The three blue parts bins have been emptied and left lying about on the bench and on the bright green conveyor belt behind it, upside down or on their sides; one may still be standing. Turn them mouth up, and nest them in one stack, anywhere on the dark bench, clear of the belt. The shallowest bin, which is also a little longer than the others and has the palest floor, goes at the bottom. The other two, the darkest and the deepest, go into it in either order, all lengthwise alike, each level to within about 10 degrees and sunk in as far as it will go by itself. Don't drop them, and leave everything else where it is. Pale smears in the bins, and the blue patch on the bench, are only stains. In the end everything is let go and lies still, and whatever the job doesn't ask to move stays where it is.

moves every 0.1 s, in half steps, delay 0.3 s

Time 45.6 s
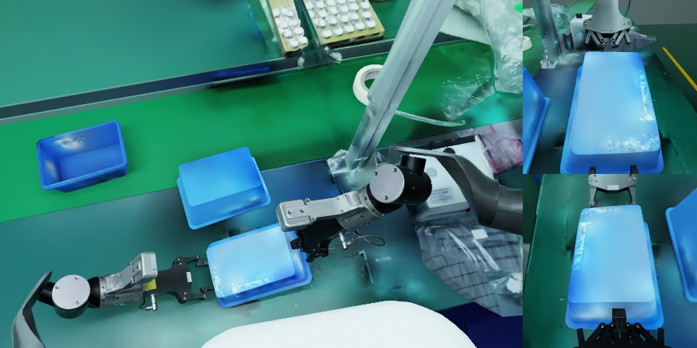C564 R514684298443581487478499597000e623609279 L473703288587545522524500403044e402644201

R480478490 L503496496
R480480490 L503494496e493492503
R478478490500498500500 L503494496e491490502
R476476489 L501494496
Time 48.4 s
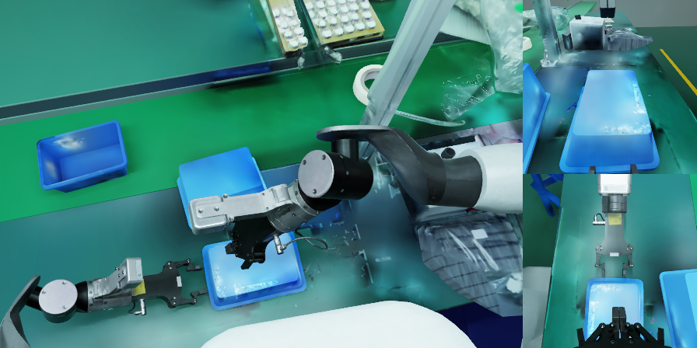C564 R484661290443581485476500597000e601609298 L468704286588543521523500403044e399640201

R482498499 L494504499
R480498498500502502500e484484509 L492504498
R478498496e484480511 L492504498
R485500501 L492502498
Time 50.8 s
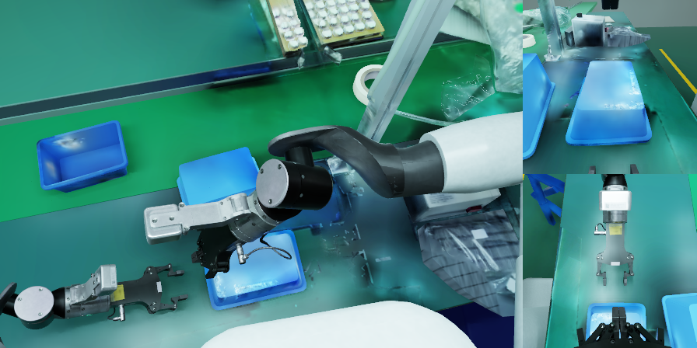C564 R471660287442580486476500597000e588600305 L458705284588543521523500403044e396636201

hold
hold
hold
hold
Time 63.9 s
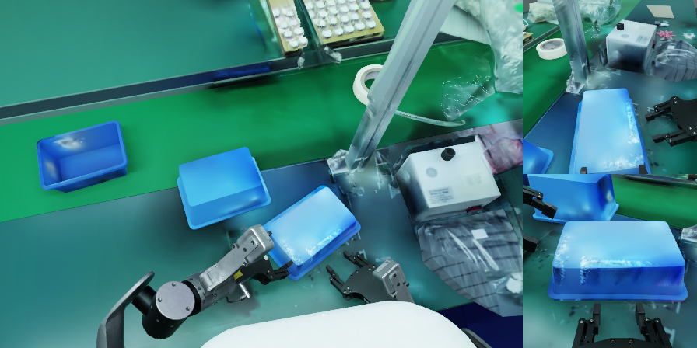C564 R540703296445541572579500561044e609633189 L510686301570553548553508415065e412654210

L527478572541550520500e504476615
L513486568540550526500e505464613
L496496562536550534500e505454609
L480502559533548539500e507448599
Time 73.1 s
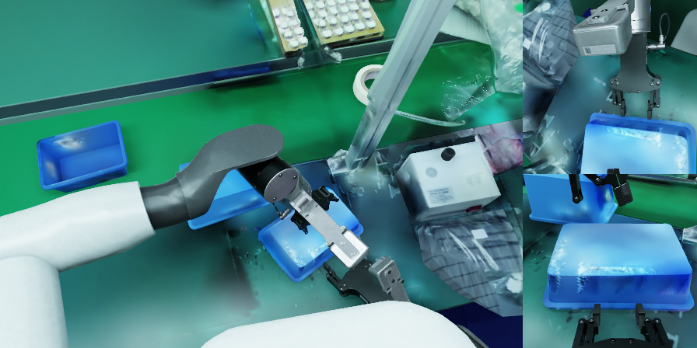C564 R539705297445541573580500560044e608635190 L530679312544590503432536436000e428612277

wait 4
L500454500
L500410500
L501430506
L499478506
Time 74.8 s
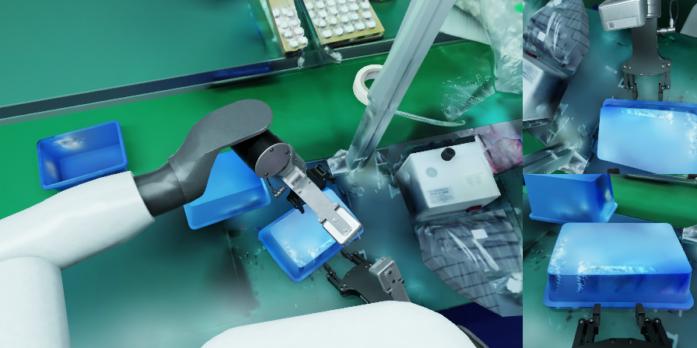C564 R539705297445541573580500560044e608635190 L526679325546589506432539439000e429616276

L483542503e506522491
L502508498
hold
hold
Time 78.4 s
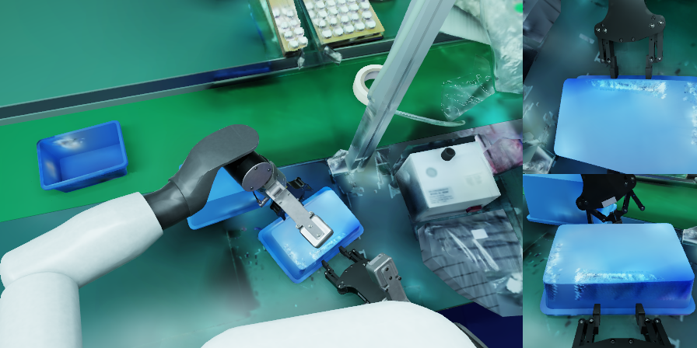C564 R538705299446541573580500559044e607636190 L521697325543590505432536437000e430625274

R500498500 L519484473496504497500e501484506
R500498500 L519486473496504497500e501484506
R500496500 L517490473496506499500
R500496502 L517492475496504499500
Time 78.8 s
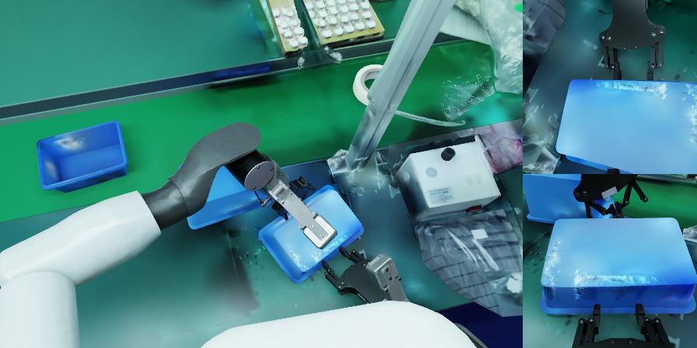C564 R538705298446542573580500559044e607636190 L522693324543590505432537436000e429623274

R500496502 L515492474
R500496502 L515492474
R502494502 L515494474496504497500
R500494502 L512496478496504497500
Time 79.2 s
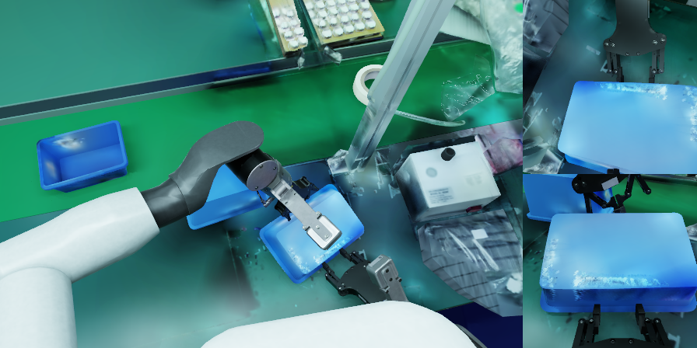C564 R538705298446542573580500559044e607636190 L523691323543590505432536436000e429621275

R499494504 L512498478e503488505
R499494504 L513496476e503486507
R500494502 L513496476
R500492502 L513496476
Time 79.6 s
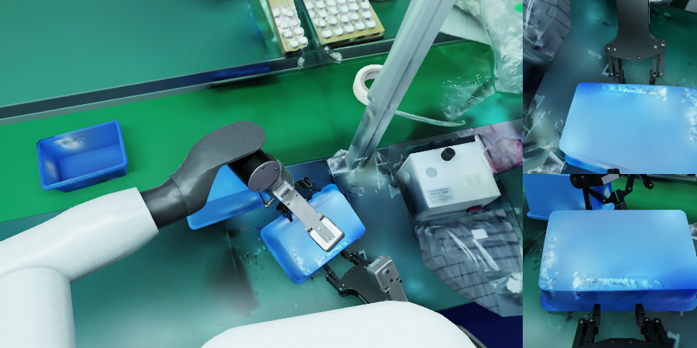C564 R539705297446542573580500559044e607635190 L524690322544590505432537437000e429620275

R499492504 L512498478
R499492504 L510498478
R499492504 L513496476
R499492504 L513496476
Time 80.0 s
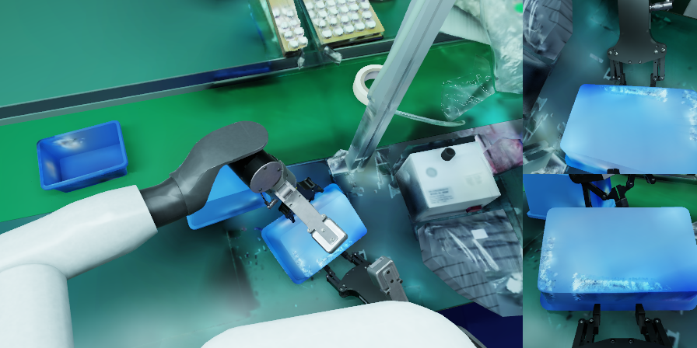C564 R539706297446542573581500559044e607635189 L525688321544590505432537437000e428618275

R499492504 L510500480
R499492504 L508502481
R499492506 L507504483
R499492506 L507504483
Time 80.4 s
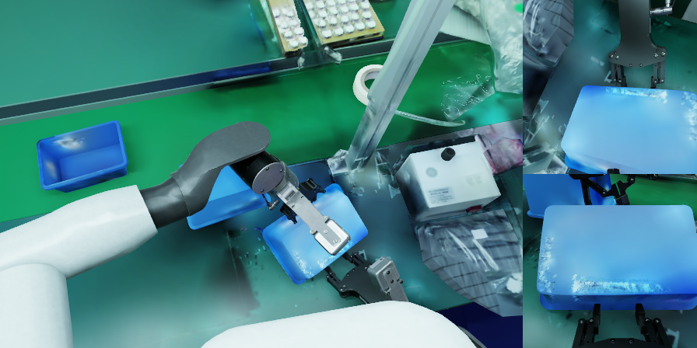C564 R539706297446543573581500559044e607635189 L526687320544590505432537437000e428618275

R499492506 L505504483
R499492506 L505504483
R499492506 L505504483
R497492506 L505504483
R499492504 L511496476
R502492500 L516490469
R502490500 L518490469
R500490502 L516490469
R500490502 L519488467
R500490502 L516492469e505486507
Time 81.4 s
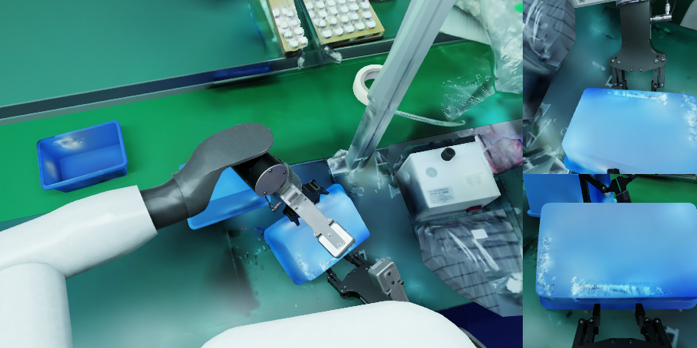C564 R540706296446543573581500559044e607635189 L527685317544589505432537437000e428617276

R500490502 L516494469e507484507
R502490500 L516494469
R502490500 L516496470
R502490500 L514498470
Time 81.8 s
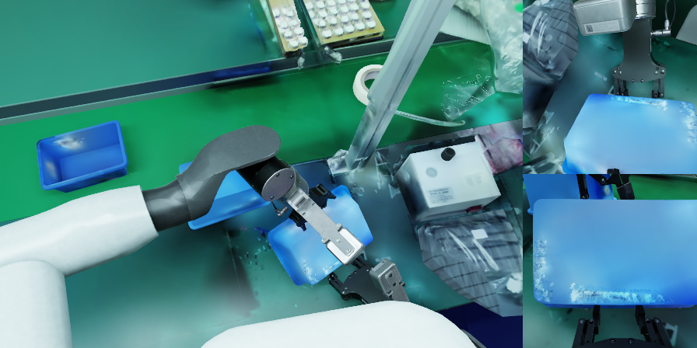C564 R540706296447543573581500559044e608634189 L530682314545589505432537437000e429615276

R500490500 L514496468
R500490500 L514496468
R500490500 L514500472
R502490500 L511502474
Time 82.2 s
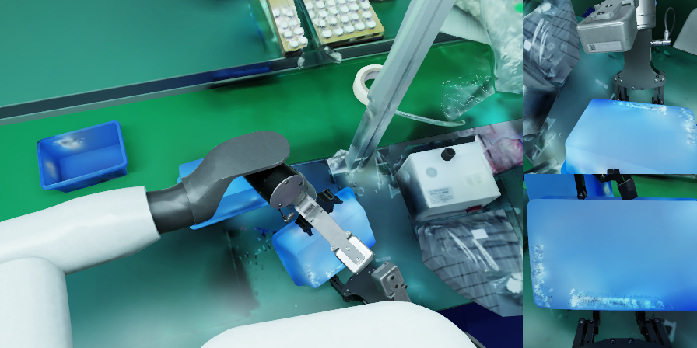C564 R541706295447543573581500559044e608633188 L533680310545589505432537437000e430614277

R502490500 L511502476
R502492500 L508502477e507490505
R502492498 L506502479e507490505
R502492498 L506504481
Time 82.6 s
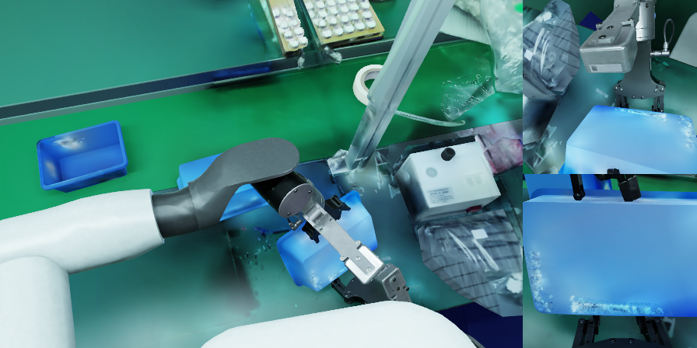C564 R541706294446543573581500559044e608632188 L536678306545589504432537437000e431614277

R502492498 L505504483
R502492498 L505502483
R500494498 L505502485
R500494498 L505502485
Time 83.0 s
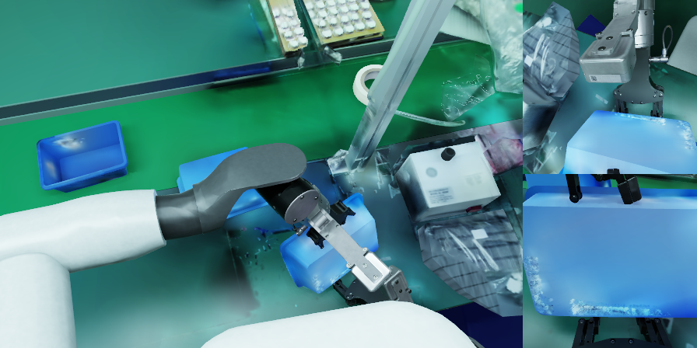C564 R542706293446542573581500559044e608631187 L537678304545589504431537437000e431613278

R500494498 L502504488
R502494498 L503504486
R503494496 L503504486
R503496494 L505504487
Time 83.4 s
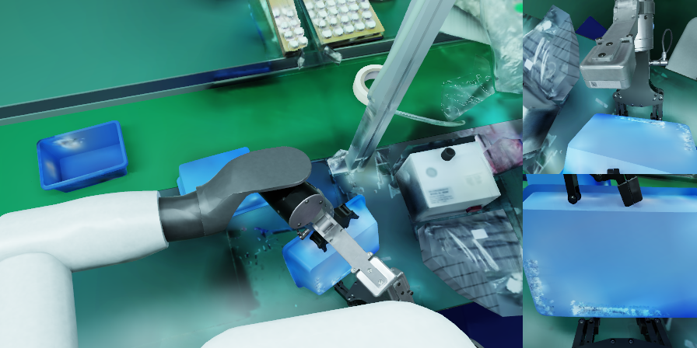C564 R543706292446542573581500559044e609631187 L539677302545589504431537438000e432613278

R503496494 L505504487
R505496495 L505504487
R505496495 L505504487
R505498495 L505504487
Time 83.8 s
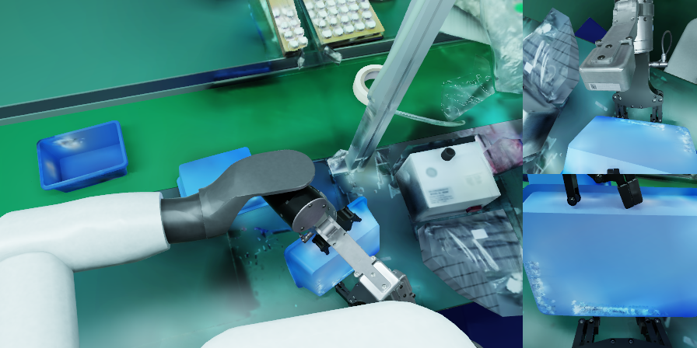C564 R543705291446542573581500559044e609630187 L540677301545589504431537438000e433613278

R503498494 L504504489
L502504492
L499504494
L497504495
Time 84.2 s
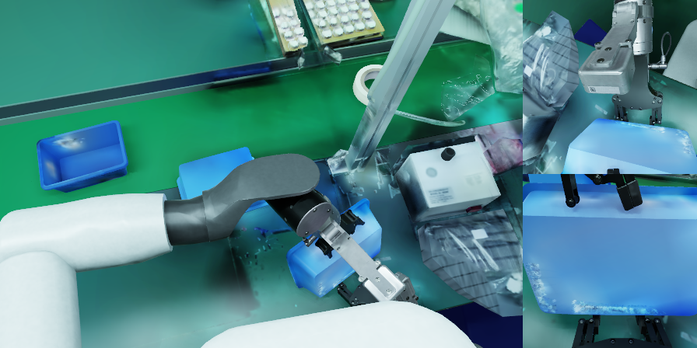C564 R544705290446542573581500559044e609629186 L541677299545589504431537438000e433613279

L497504495
L496504497
L498504498
L498504498
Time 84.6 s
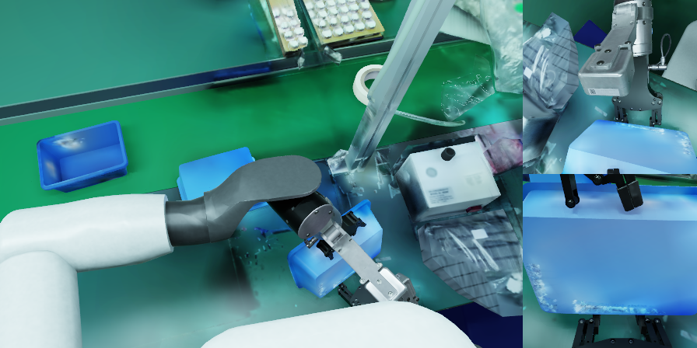C564 R544705290446542573581500559044e609628186 L541677299545589504431537438000e434613279

L496504497
R508500491 L502504490
R514500482 L507504483
R517502475 L512506478
R514502480 L510506482
R512504482 L510506482
R512504482 L512504478
R511504484 L513504476
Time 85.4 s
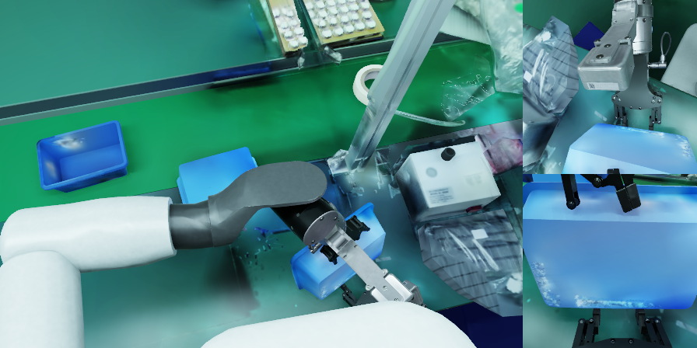C564 R547704287446541574580500559044e610625185 L543677296545589503431537438000e435613279

R509506487 L513500476
R508506489 L514494480
R506506491 L518488479
R505506493 L515488485
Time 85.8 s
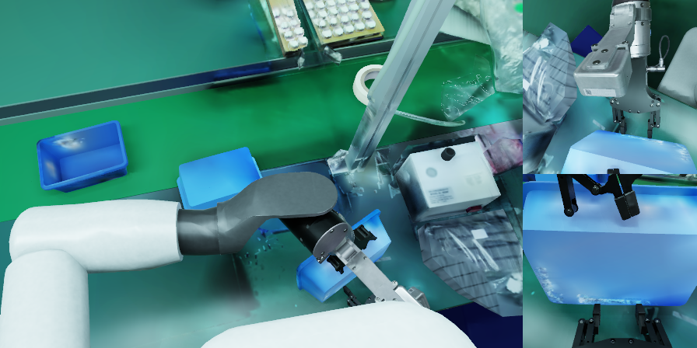C564 R548704285446540574580500559044e610623184 L545677292544590503431536437000e437614280

R503506493 L513484486500500500540
R505506493 L511482488500500500540
R505506493 L514480489502502498531
R503506494 L512482490502500498511
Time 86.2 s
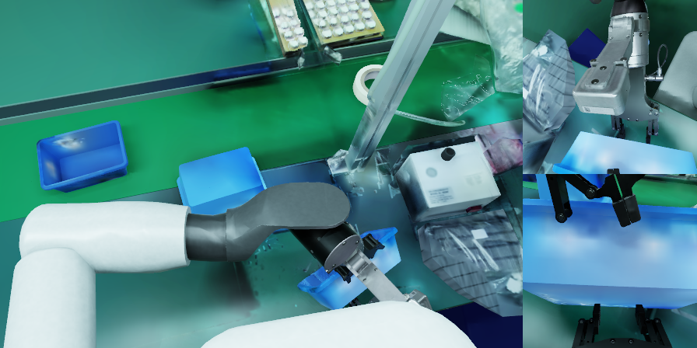C564 R549704284446540574580500559044e611622184 L548676288544590502431535437004e439614280

R503508494 L512484490
R503508493 L510484492
R503506493 L509486494
R503504494 L509486496
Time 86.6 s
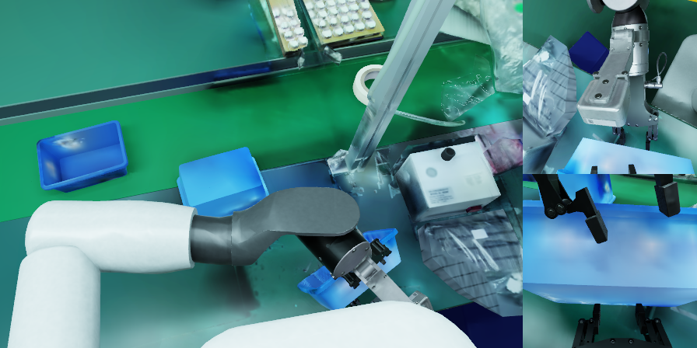C564 R550704283446540574580500559044e611621184 L550674285544590503431536437039e441613281

R503504496 L507486493
R503504496 L505488497
R503504496 L505490497
R503504496 L507492497
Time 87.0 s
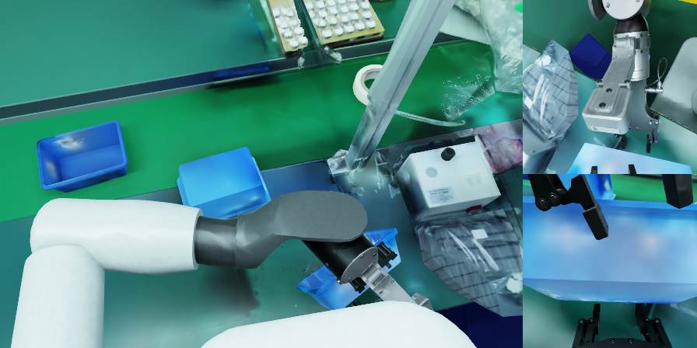C564 R550704282446541574580500559044e611621183 L552672283544590503431536437039e443613281

L507490495
R501500496 L507490497
L507490497
R502500498 L507490495
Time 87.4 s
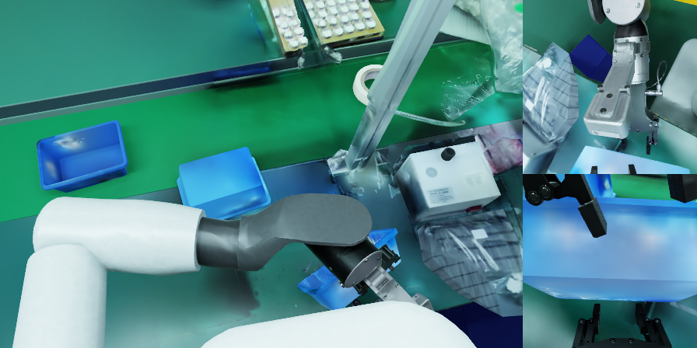C564 R550705282446541573580500559044e611621183 L552671281544590502431536437039e444613281

L507490495
R500500498 L507490495
L507490495
R503500496 L507490495
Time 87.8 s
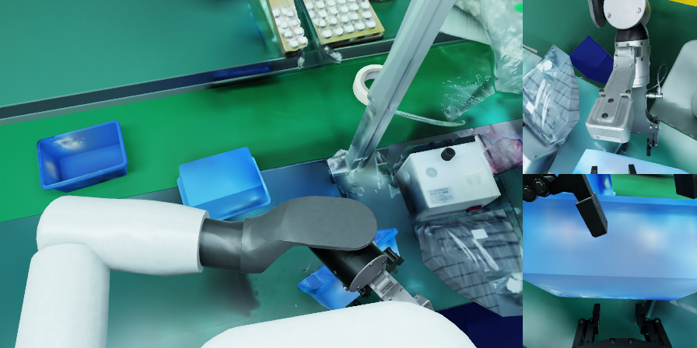C564 R551705282446541573580500559044e611620183 L553670280544590503431536437039e445613282

L504492499
L504494501
L502494502
L502494502
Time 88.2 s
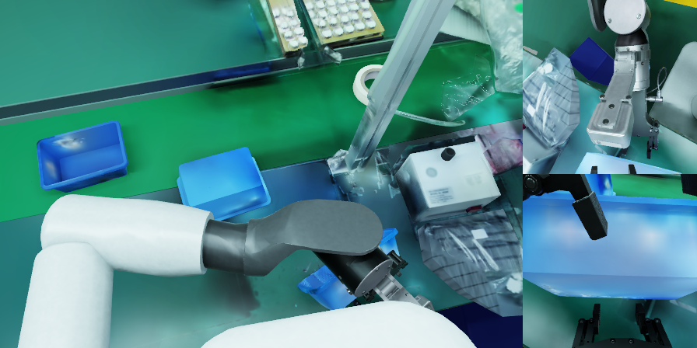C564 R551705281446541573580500559044e611620183 L554670279544590503431536437039e446612282

L501494504
L501494504
L500496502
hold
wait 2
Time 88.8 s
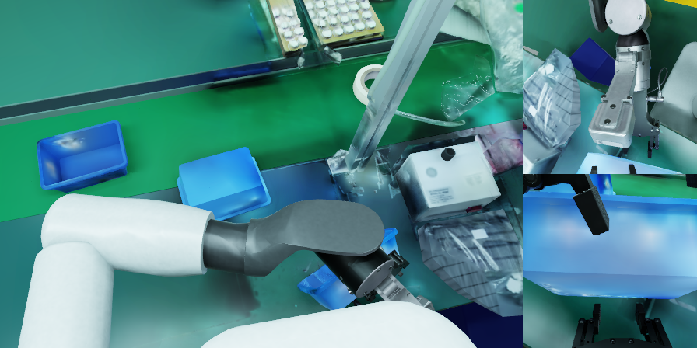C564 R551705281446541573580500559044e611620183 L555669279544590503431536437039e444611282

hold
L463498521493500507500e476482499
L397482558479498516500e430448493
L381466577479496514500e419438488
L434474556493494505500e453464491
L484492519
hold
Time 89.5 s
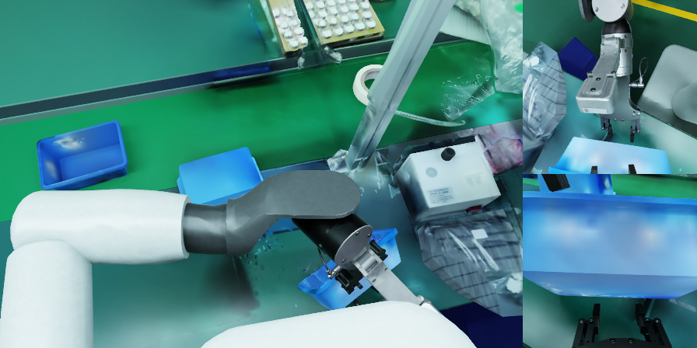C564 R551705281446541573580500559044e611620183 L542667284538592493428524435039e439607281

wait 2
L475534503494498501500e483518493
L419610499477494504500e441558468
L366674478460488505500e411588444
L377656462462488505500e424576442
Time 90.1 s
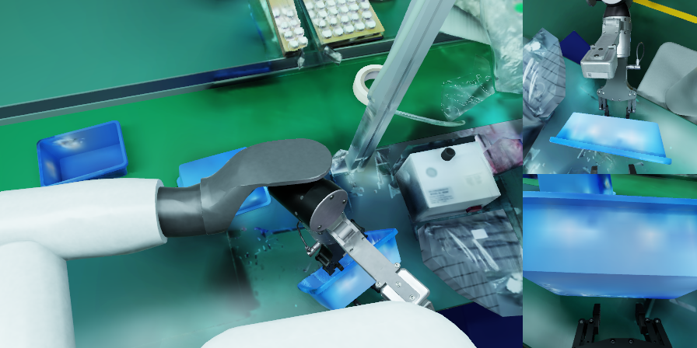C564 R551705281446541573580500559044e611620183 L536666289537592491429522433039e431606278

L438578472481494504500e465538469
L488520489
hold
hold
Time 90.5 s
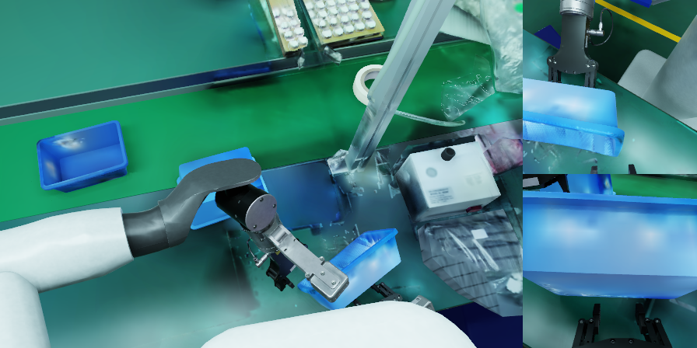C564 R551705281446541573580500559044e611620183 L515692284536590474433505426039e420616272

hold
L505506493
L510510490500498500500
L512512488
L511512488498498500500e509490508
L510510490e508486510
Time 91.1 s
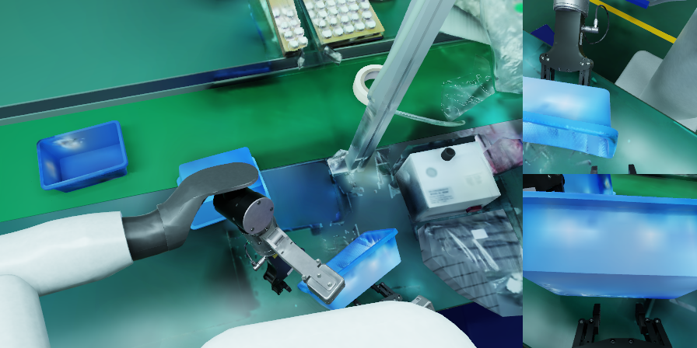C564 R551705281446541573580500559044e611620183 L516693284536590474433505426039e420617271

L505508495
L505508495
L505508495
L505510493
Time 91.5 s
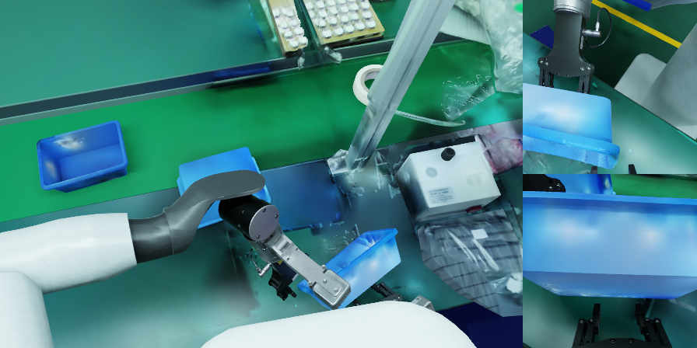C564 R551705281446541573580500559044e611620183 L519695282536589474434505425039e422617272

L505510495
L503506496
L505506497e507492505
L505508495e507492507
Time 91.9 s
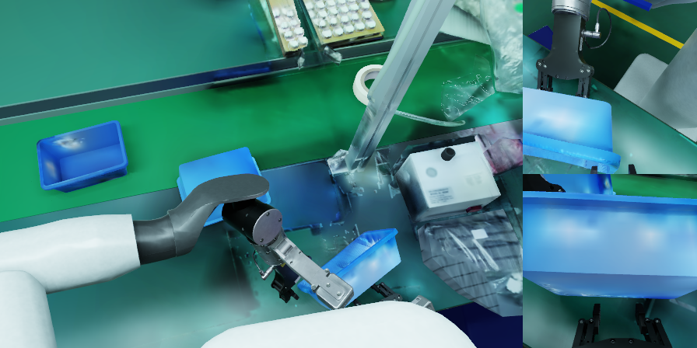C564 R551705281446541573580500559044e611620183 L520696281536589474434505425039e423617273

L503508496
L505506497
L505506495
L505508495
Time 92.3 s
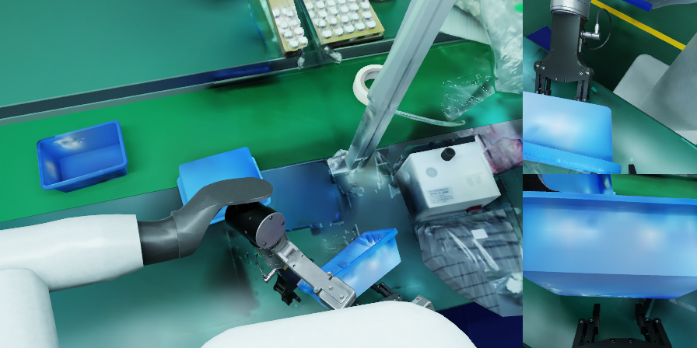C564 R551705281446541573580500559044e611620183 L521697280536589474434505425039e423617273

L505510493
L505508495
L500504498500498502461
L500502500500498502461
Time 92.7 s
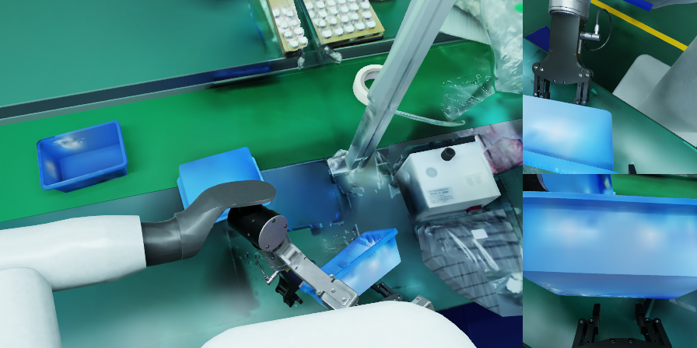C564 R551705281446541573580500559044e611620183 L522698279536589474434505425039e424617274

L500502500500500500473
L498502500500500500489
L498504500500500500490
L498504500500500500490
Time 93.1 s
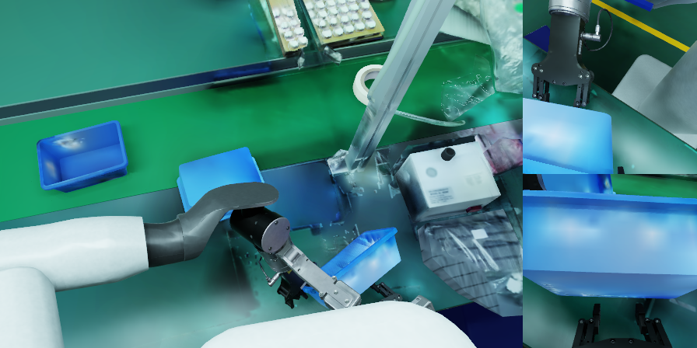C564 R551705281446541573580500559044e611620183 L522699279536590474434505425010e425618274

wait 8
L498462500506500503490
L498422502511502506490
L501436504509504504490
L505474505
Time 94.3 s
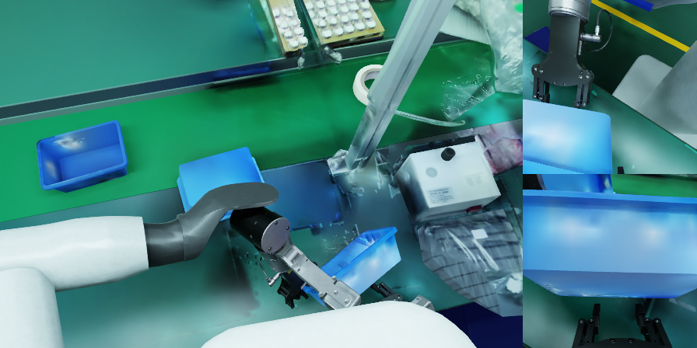C564 R551705281446541573580500559044e611620183 L522697278535590475434504425010e425616274

L502496500
L502496498
L502496500
L502496500
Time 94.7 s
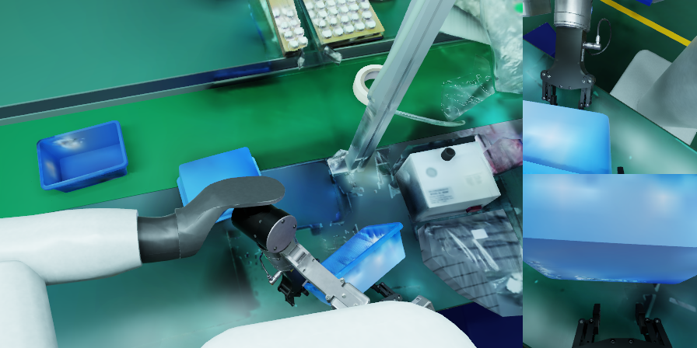C564 R551705281446541573580500559044e611620183 L522689279533592478433506426010e424613274

L502496500
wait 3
L505496505501498494490e491510492
L512484523508494481490e468530474
L509472551519486467490e441556446
L492460574528478459490e420572417
L458456592536472460490e413574391
L420460599541468469490e416564374
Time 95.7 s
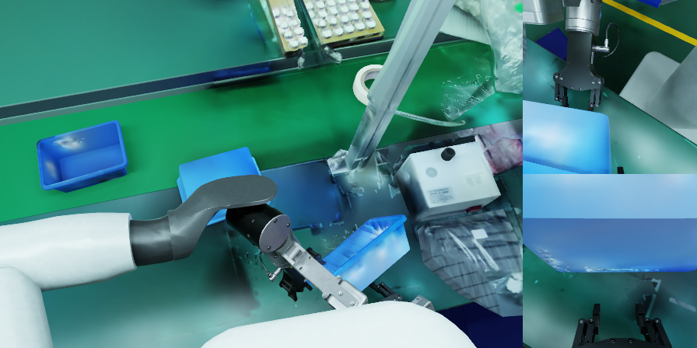C564 R551705281446541573580500559044e611620183 L524686285545588487438520425010e418617268

L388468592542468482490e425544369
L378476572540472493490e440524378
L391482548530478502490e456508402
L428490523518488503490e475500438
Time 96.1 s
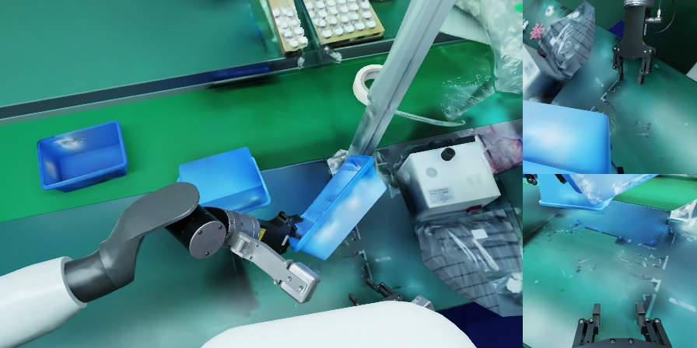C564 R551705281446541573580500559044e611620183 L513678303562577518458552426010e404628251

L470498506508496502490e489500473
L494502499
hold
hold
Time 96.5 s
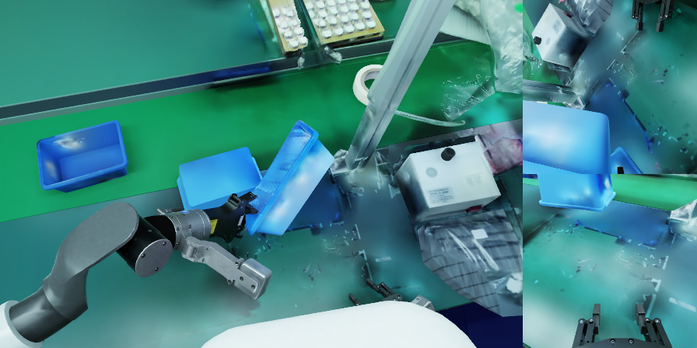C564 R551705281446541573580500559044e611620183 L495674312558571540467566432010e396630234

hold
L497500504e500502498
L493496515506498499490e502508492
L484490530515496499490e501514482
L476486540521494498490e503522472
L460484549527490499490e505526464
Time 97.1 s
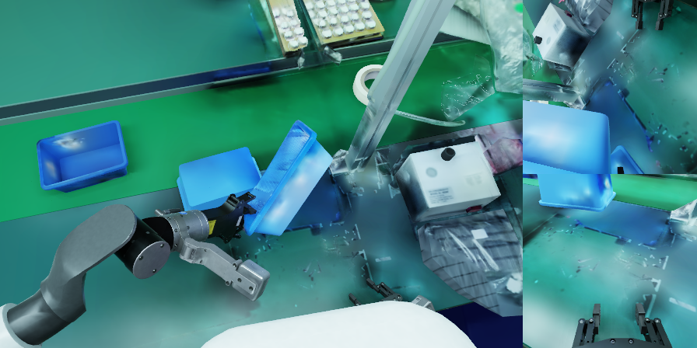C564 R551705281446541573580500559044e611620183 L494673313558570542467567434010e396631232

L445484554530488502490e505528454
L429488553531488506490e508530447
L411492550533486510490e510530439
L394500541534486515490e509526431
